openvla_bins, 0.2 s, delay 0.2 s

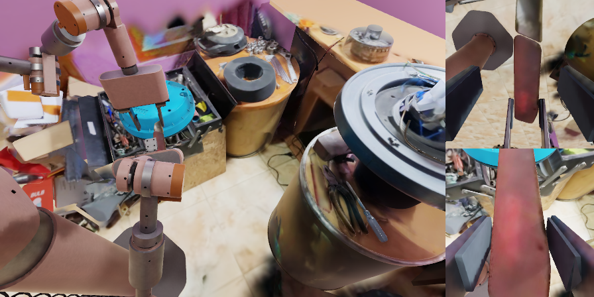R -180 28 622, -11 -5 99, 98 -19 10, 42. L -211 -72 628, 6 71 71, 98 -19 11, 61. Camera 653, -2 -58 -82

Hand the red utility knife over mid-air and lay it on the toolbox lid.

128 128 128 128 128 127 0 128 128 128 128 128 128 196
